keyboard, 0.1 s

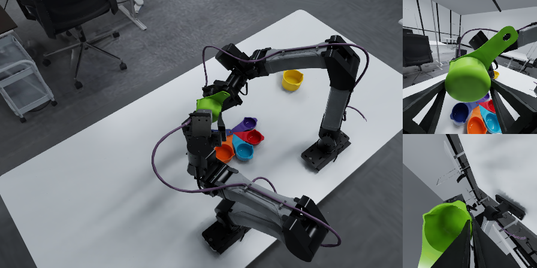R 50 827 621, -54 23 -81, 51 86 -10, 3. L 26 794 583, 15 1 99, 98 -15 -15, 73. Camera 1059, 1 84 55, 100 -1 0

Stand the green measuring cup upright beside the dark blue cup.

R> d1 x3 L> x3
